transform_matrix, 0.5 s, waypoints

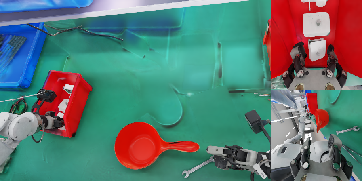R 278 -189 143, 18 94 -27, -8 -26 -96, 60. L 387 412 28, 38 -5 -92, -14 -99 0, 73. Camera 147 -203 857, 39 32 -86, 13 -95 -30
right matrix: 0.980 -0.081 0.184 0.278 -0.199 -0.262 0.944 -0.189 -0.029 -0.962 -0.273 0.143; gripper: 0.060
left matrix: 0.912 -0.144 0.384 0.387 -0.133 -0.990 -0.055 0.412 0.388 -0.001 -0.922 0.028; gripper: 0.073

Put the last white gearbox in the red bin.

left matrix: 0.910 -0.144 0.389 0.388 -0.133 -0.990 -0.055 0.411 0.392 -0.002 -0.920 0.040; gripper: 0.074
